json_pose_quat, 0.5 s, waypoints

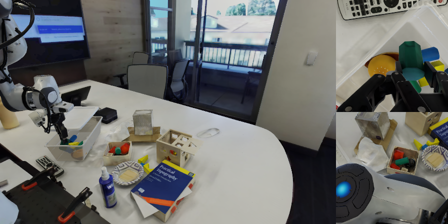R 404 346 111, 0 -3 -100, 24 97 -3, 38. Camera -8 -539 658, 78 45 -43, 50 -86 0
{"arm": {"position": [0.404, 0.346, 0.111], "rotation": [0.004, 0.119, 0.993, -0.015], "gripper": 0.038}}

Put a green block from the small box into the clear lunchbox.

{"arm": {"position": [0.408, 0.353, 0.065], "rotation": [0.001, 0.123, 0.992, -0.001], "gripper": 0.000}}
